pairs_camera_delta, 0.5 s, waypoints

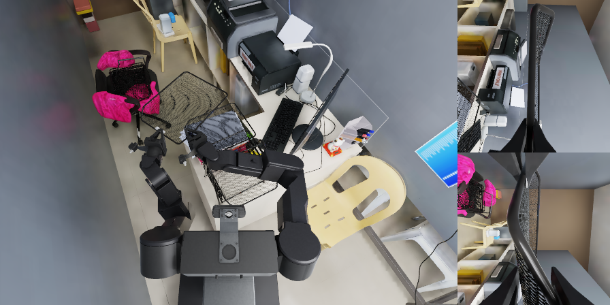R -168 -82 1011, -65 -66 37, 0 -50 -87, 29. L -285 -89 1030, 12 -86 50, 0 -50 -87, 4. Camera 1251, 0 -50 -87

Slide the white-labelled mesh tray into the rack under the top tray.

R: position x=+19 y=-5 z=+4 rotation rx=+0.0 ry=-0.2 rz=-0.3 grip=-29 | L: position x=-7 y=+17 z=-7 grip=+26
